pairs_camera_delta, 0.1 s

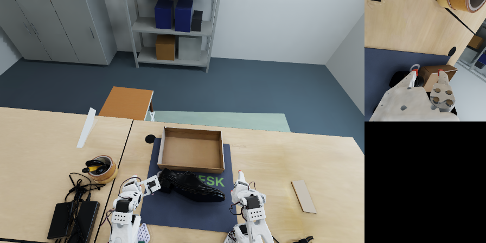R 190 242 646, -4 16 99, -35 92 -17, 70. L -167 230 659, 2 -2 100, -33 -94 -2, 35. Camera 766, 3 -63 -78

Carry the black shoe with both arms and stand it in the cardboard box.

R: position x=-23 y=-2 z=-5 rotation rx=-3.8 ry=-2.9 rz=+0.9 grip=-1 | L: position x=+3 y=-6 z=-7 rotation rx=-0.7 ry=+0.5 rz=-4.4 grip=-1
